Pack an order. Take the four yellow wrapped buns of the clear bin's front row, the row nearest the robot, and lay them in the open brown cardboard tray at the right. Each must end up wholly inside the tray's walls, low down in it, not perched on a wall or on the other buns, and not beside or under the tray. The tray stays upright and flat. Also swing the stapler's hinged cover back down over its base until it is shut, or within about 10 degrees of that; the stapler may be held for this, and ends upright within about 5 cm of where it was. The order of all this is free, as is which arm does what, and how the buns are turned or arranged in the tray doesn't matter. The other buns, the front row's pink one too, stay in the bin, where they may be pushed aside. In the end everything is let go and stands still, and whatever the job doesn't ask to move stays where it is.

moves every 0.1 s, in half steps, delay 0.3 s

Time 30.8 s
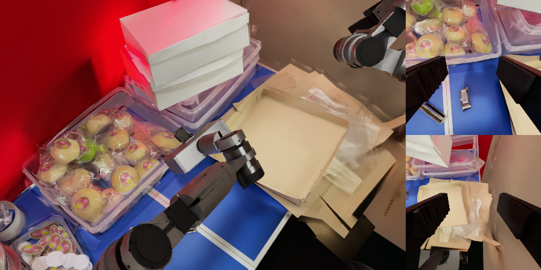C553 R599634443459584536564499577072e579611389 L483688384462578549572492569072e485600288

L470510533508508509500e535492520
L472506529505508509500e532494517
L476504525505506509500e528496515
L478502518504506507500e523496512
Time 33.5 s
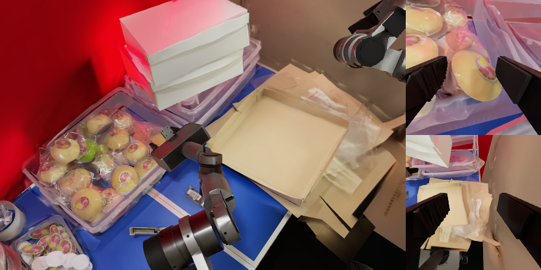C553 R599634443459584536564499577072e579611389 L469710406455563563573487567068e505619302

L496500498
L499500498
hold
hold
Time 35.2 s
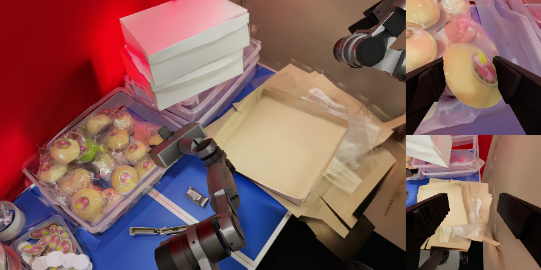C553 R599634443459584536564499577072e579611389 L468714407457571555573492567053e508627302

L498500501500500500492
L502502499500500500495
L499500498500500500495
L500500500500500500506
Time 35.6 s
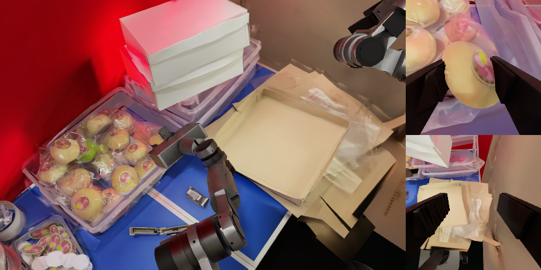C553 R599634443459584536564499577072e579611389 L468714407456571555573493567048e509627302

hold
hold
hold
L502486499
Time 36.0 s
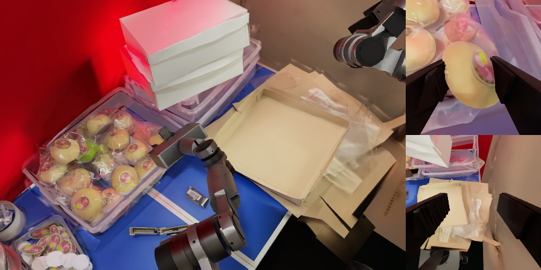C553 R599634443459584536564499577072e579611389 L468714407457571555573492567048e508626302

L503474497
L508444491
L511418485
L522414482500504500500
L532420479501506502500
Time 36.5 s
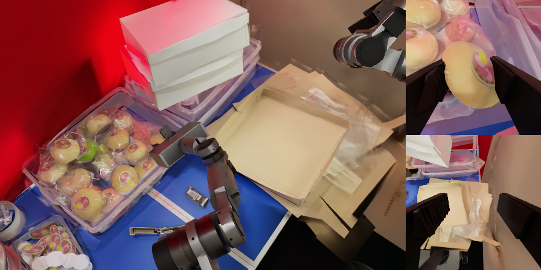C553 R599634443459584536564499577072e579611389 L470709405457572555573492568048e508618302

L556444474504514502500
L581470469505522503500
L594482469505526503500
L604492469505530503500
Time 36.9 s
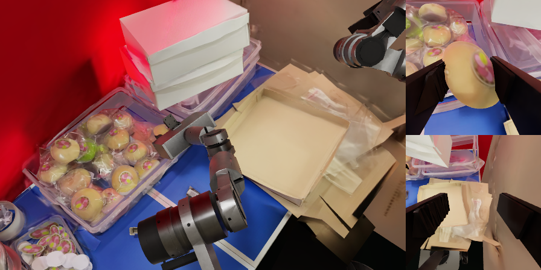C553 R599634443459584536564499577072e579611389 L478693401460570559577491563048e506599299

L606498493507534502500
L605502517506534501500
L600500539507534502500
L592504551508534501500
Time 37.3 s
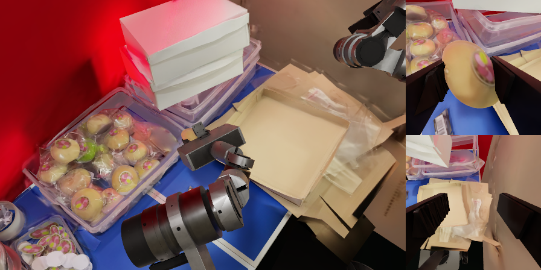C553 R599634443459584536564499577072e579611389 L500691395473567569590491544047e503592296

L592504559510530502500
L598504559508526504500
L608504564508520501500
L606506565508514501500
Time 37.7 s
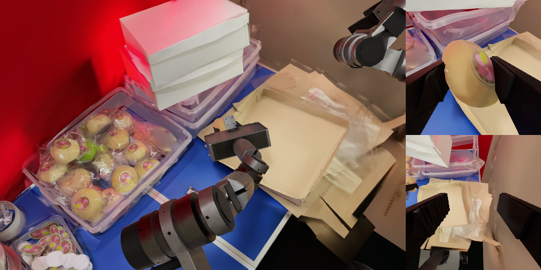C553 R599634443459584536564499577072e579611389 L520691406490562578597491520047e505598298

L593526553507508502500
L581544545507506502500
L550566526
L527578511
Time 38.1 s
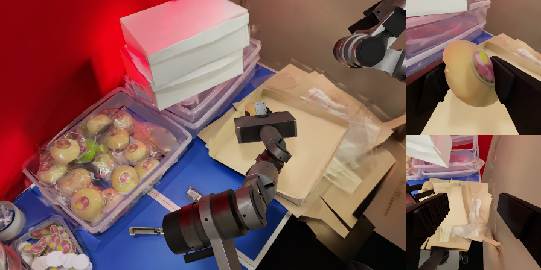C553 R599634443459584536564499577072e579611389 L542692420498556583599491509047e516610303

L516564500
L504538499e496546495
L500518497500500500517e489526496
L500508497502500499518
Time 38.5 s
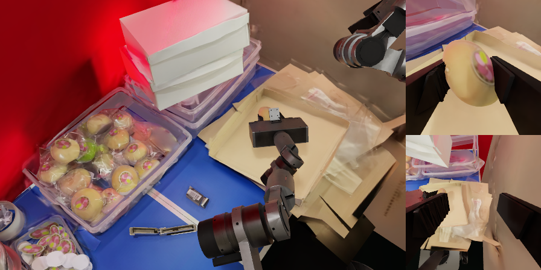C553 R599634443459584536564499577072e579611389 L550707423500556583599491507047e525624305

L500500500500500500505
hold
hold
hold
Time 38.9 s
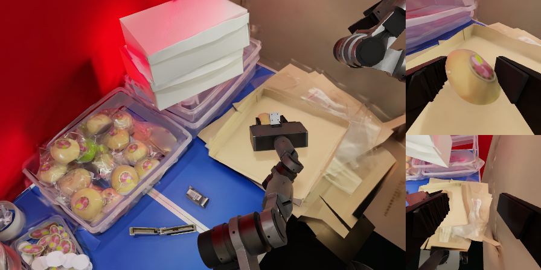C553 R599634443459584536564499577072e579611389 L549709423499555583599491507064e525628305

hold
L499490493
L499478486
L499448470
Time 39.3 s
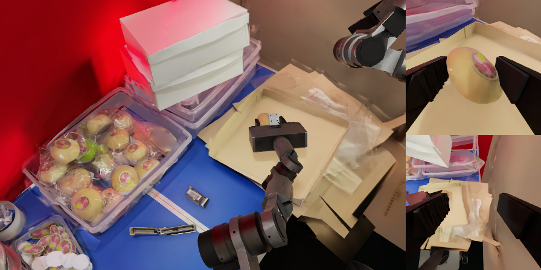C553 R599634443459584536564499577072e579611389 L549709423499555583599491507064e524627305

L497422459
L486422457497498500500
L468424464497494500500e462416482
L437450464492484499508e466430481
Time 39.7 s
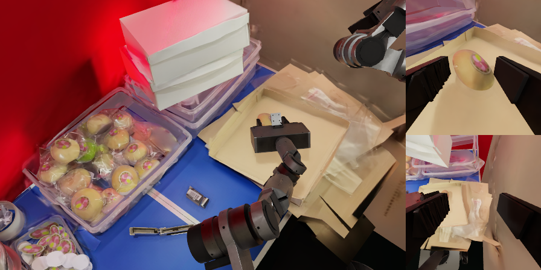C553 R599634443459584536564499577072e579611389 L549699417499556583599492507064e518617304

L411478462487478500508
L399490459486476499500
L393498459483474498500
L389498457483472498500
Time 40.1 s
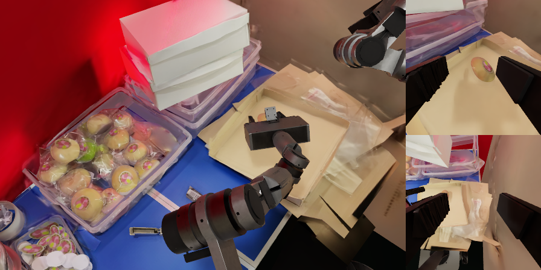C553 R599634443459584536564499577072e579611389 L537689408491561579598492517072e512601301

L390496458484474500500
L388498455484478500500
L387498454483482498500
L381498453482484500500
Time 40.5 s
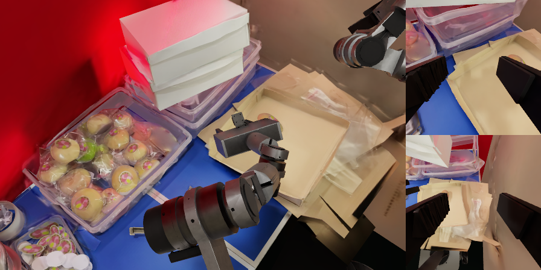C553 R599634443459584536564499577072e579611389 L513689399477571567592494538072e508591297

L381498453483490501500
L381498453483492498500
L380500452482492497500
L384504451483494496500
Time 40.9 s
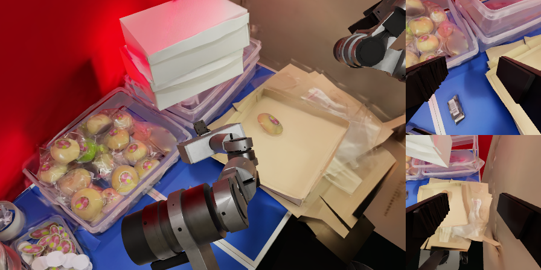C553 R599634443459584536564499577072e579611389 L489690388471579553588501547072e501586292

L384502453485494497500
L397510458487496497500
L411518465495498497500
L438514476
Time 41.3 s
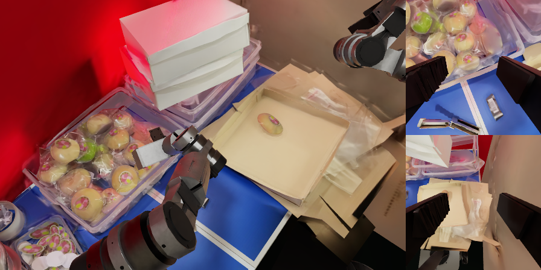C553 R599634443459584536564499577072e579611389 L462689378469586541587507549072e487588285

L466512484
L485506494
L496502498
hold
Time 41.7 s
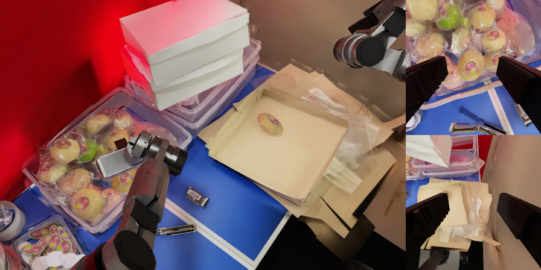C553 R599634443459584536564499577072e579611389 L449692372470587538586507550072e479593280

hold
L498512501
L497526503
L491552505
L486572509
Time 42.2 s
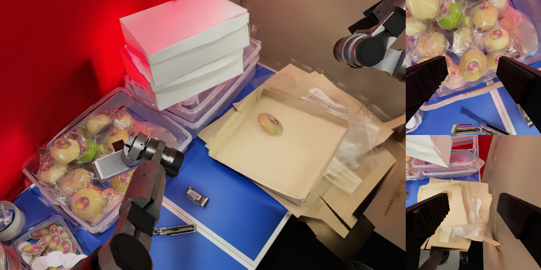C553 R599634443459584536564499577072e579611389 L448693372470587539586507551072e478595281

L488572507
L492564506
L494546505498500501495
L495536504498500501495
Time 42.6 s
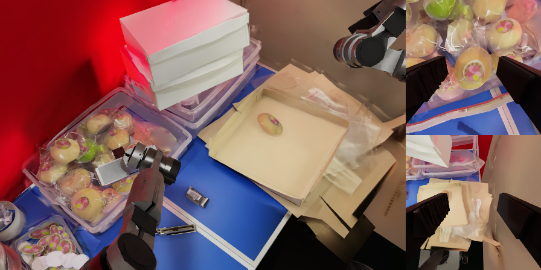C553 R599634443459584536564499577072e579611389 L445706374470587539586507551072e478603284

L497518503500500500492
L500506500499500498492
L500500500499500498492
L500500500502498499492
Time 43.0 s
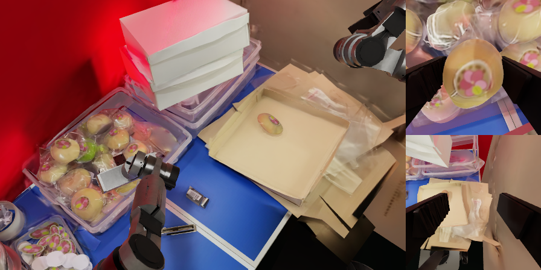C553 R599634443459584536564499577072e579611389 L444713375470587538586508550063e479610286

L502500499500500500492
L503500500500500500492
L500500500500498500492
L499500498500500500495
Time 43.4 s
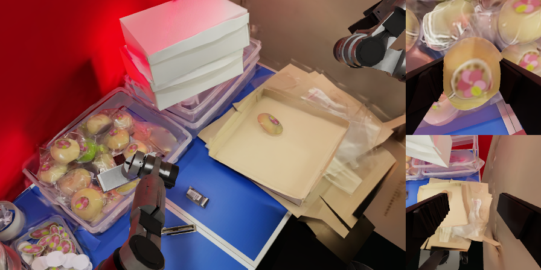C553 R599634443459584536564499577072e579611389 L444713375470587538586507551055e479611286

L500500500500500500495
L500500500500500500506
hold
hold
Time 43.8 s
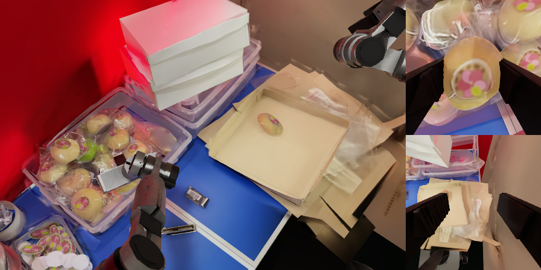C553 R599634443459584536564499577072e579611389 L444713375470588538586507551055e479611286

L500486500
L500474500
L500442503
L500414503
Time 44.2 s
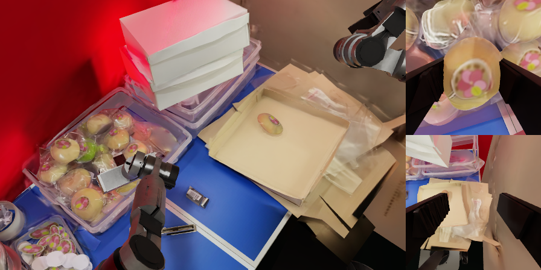C553 R599634443459584536564499577072e579611389 L444713374470588538586507551055e479609286

L520416509501504502500
L538428515503508500500
L573456525502514499500
L598482533500518500500
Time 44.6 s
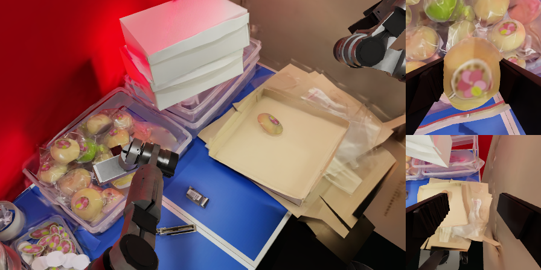C553 R599634443459584536564499577072e579611389 L445698375470587538586508550055e479602284

L610494539500522500500
L616498539500522500500
L620498538500522500500
L618500540500524500500
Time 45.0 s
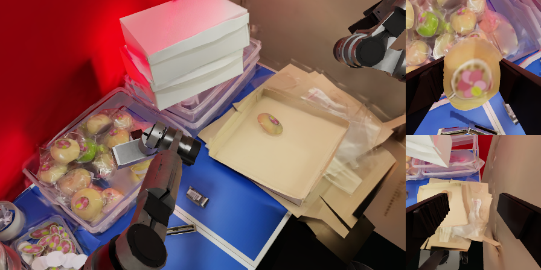C553 R599634443459584536564499577072e579611389 L461692380474588541591508541055e482596285

L620500541500524500500
L620502538500522500500
L619500537500522500500
L621502537500524500500
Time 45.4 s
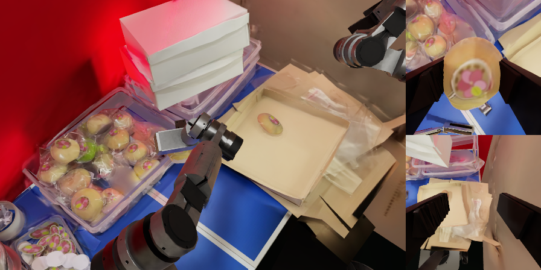C553 R599634443459584536564499577072e579611389 L490691390483587545597508522055e493596292

L617502538500522500500
L617504538500522500500
L598528531502518499500
L583552525500514497500
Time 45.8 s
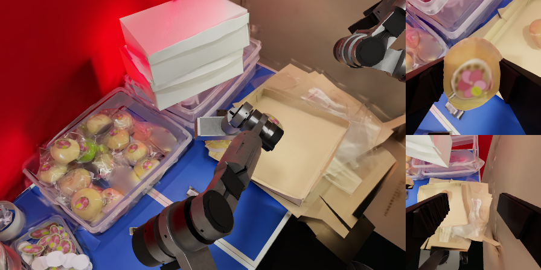C553 R599634443459584536564499577072e579611389 L515691398490587548599508506055e504601298

L550572513499508498500
L525584505
L511560501
L504538499
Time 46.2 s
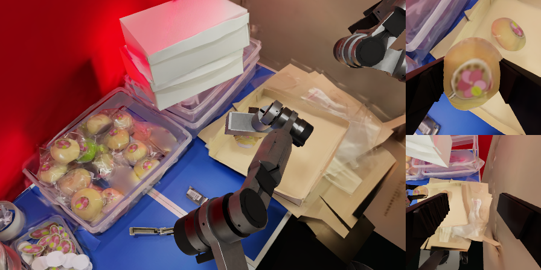C553 R599634443459584536564499577072e579611389 L533700405496587549600507495055e514610303

L500514500498500501517
L500504500500500500517
hold
hold
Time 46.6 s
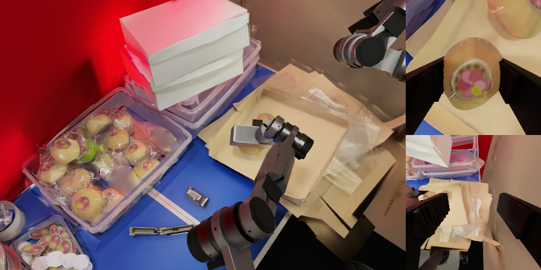C553 R599634443459584536564499577072e579611389 L534710404496588548600507495067e518618304

hold
hold
L501484494
L501470492
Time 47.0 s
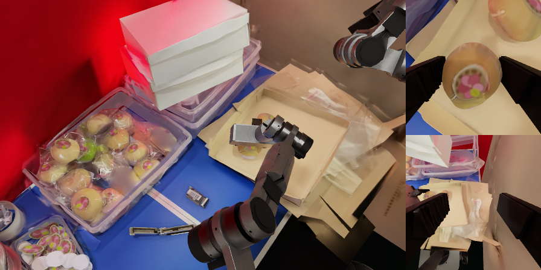C553 R599634443459584536564499577072e579611389 L534710405496587549600507495072e517617304

L503436487
L503406482
L486416483501494502500
L469432487503486500500
L439464488506472501500
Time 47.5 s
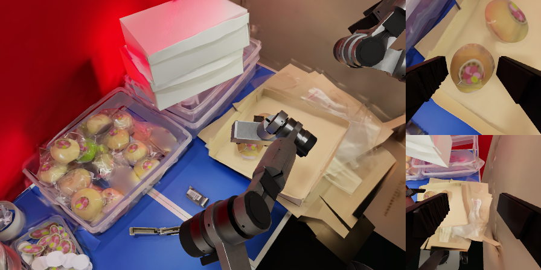C553 R599634443459584536564499577072e579611389 L535698401496588548600507495071e514608303

L412490487506462501500
L400496486506458501500
L394500484507456499500
L392498485507458499500
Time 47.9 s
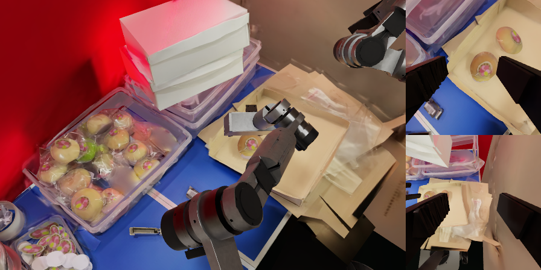C553 R599634443459584536564499577072e579611389 L522689398486586549599507516072e509598300

L389498482506458501500
L387500482507462499500
L385500483507464499500
L383502480507464499500
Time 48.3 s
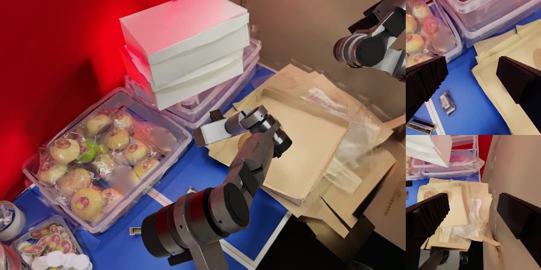C553 R599634443459584536564499577072e579611389 L499690394471584546588504548072e505596297

L383502480507466499500
L388508481506474501500
L395516483503482500500
L429516489500492500500
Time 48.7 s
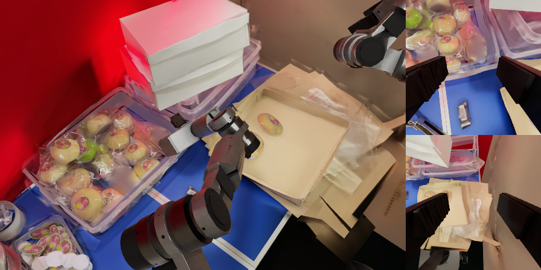C553 R599634443459584536564499577072e579611389 L474689391459582541572501569072e499597296

L456512494
L481508495
hold
hold
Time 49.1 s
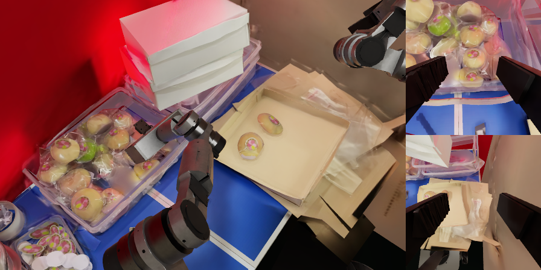C553 R599634443459584536564499577072e579611389 L457691388456581539566500575072e494601294

hold
L509504492
L520508483
L523524481
L523540481
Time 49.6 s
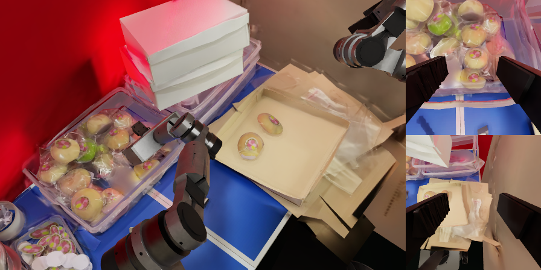C553 R599634443459584536564499577072e579611389 L457693387456581539566500575072e493601294

L505560496
L486578511
L485574513
L488564507
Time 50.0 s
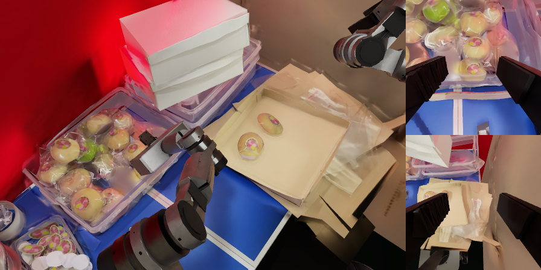C553 R599634443459584536564499577072e579611389 L461701385456581539566500575072e493603294

L491548505500500500495
L493536504500500500495
L496520501500500500492
L500508500500500500492
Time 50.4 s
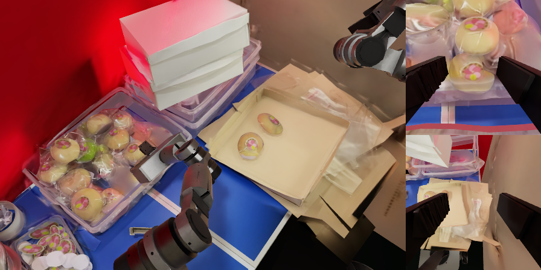C553 R599634443459584536564499577072e579611389 L458714387456581539566499575069e495615297

L500502500500500500492
L500500500500500500492
L502500499500500500492
L500500500500500500495
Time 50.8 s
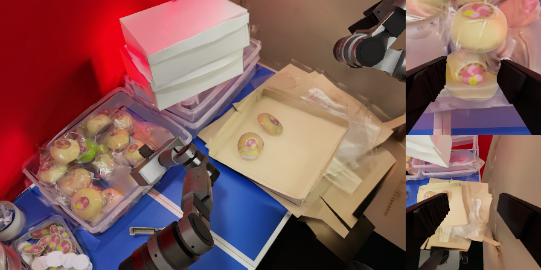C553 R599634443459584536564499577072e579611389 L457716388456581539566500575058e495618297

L500500500500500500495
L500500500500500500506
L500486500
L500472500
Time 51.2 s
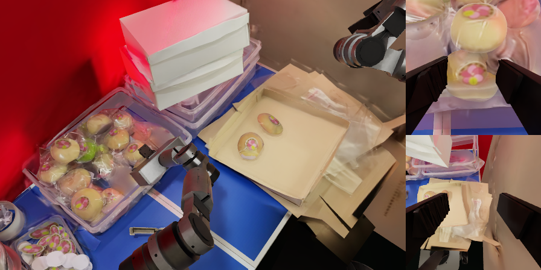C553 R599634443459584536564499577072e579611389 L457716388456581539566500575057e495618297

L500440500
L501410502
L522410508502508499500
L542430510502514499500
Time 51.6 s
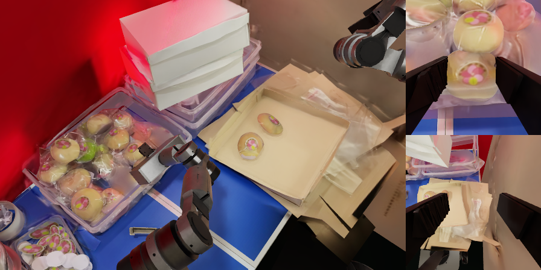C553 R599634443459584536564499577072e579611389 L457711387456581538566500575057e494613296

L570456515503522500500
L596484519501532502500
L605494520501534502500
L609498522503536500500
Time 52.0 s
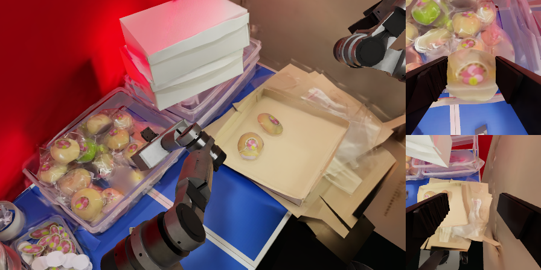C553 R599634443459584536564499577072e579611389 L466695389460580544573499568057e493602294

L612500519503536500500
L613500518501536502500
L612498519501536502500
L609498519503536500500
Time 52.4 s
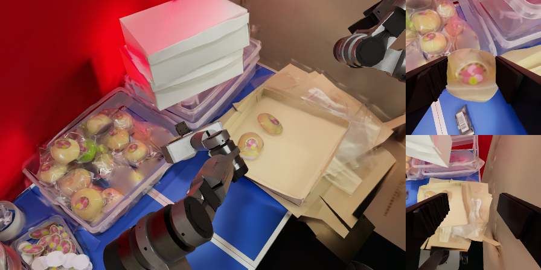C553 R599634443459584536564499577072e579611389 L490696394473580554589499546057e496597294

L611500518503536500500
L612502519501534502500e537500516
L615500519501536502500e542504517
L612500516502536499500
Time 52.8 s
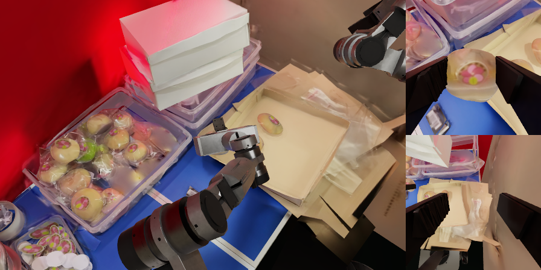C553 R599634443459584536564499577072e579611389 L514695398489578561598499519057e501597296

L612500519502536499500
L612500519503534500500
L615502517503534500500
L613502518500536500500
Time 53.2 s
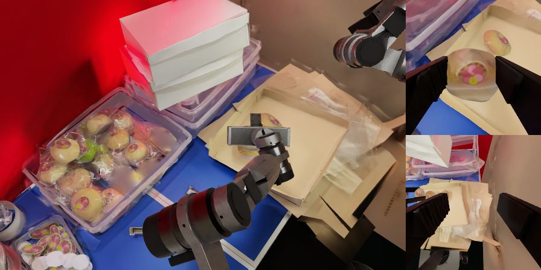C553 R599634443459584536564499577072e579611389 L536695402504578563600499494057e508598299

L601522515500530497500
L593542512502524496500
L558564507500514500500
L535580502
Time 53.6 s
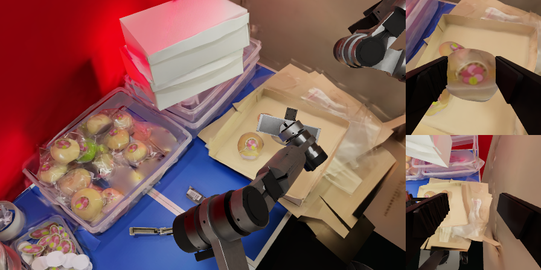C553 R599634443459584536564499577072e579611389 L563695407523576561594500465057e516610303

L517562499
L503540497e503540497
L502520499500502500515e497526497
L501502502500502500515
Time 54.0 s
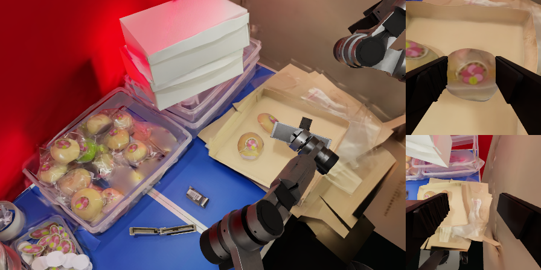C553 R599634443459584536564499577072e579611389 L572710407526577558591499459057e521623305

hold
hold
hold
hold
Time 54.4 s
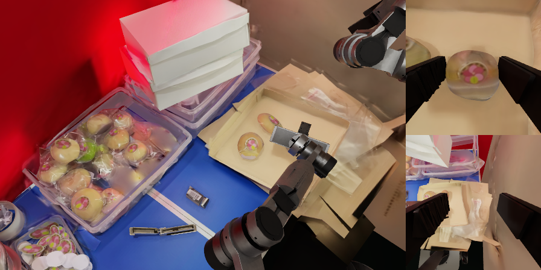C553 R599634443459584536564499577072e579611389 L572712408526577559591500459072e522626304

L498488494
L495478491
L492452484
L489428478
L488416482
L490414488
